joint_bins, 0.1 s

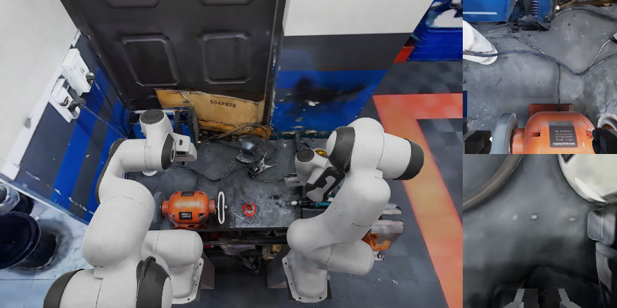R joints -22 20 6 -153 -74 162 101, 341 -327 28, -4 -26 -97, 1 -97 26, 5. L joints 1 -39 0 -160 1 120 46, 322 267 319, -1 2 -100, 0 -100 -2, 78. Camera -143 24 1181, 50 1 -87, -1 -100 -2

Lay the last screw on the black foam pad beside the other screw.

128 128 128 128 128 128 128 5 128 128 128 128 128 128 128 255
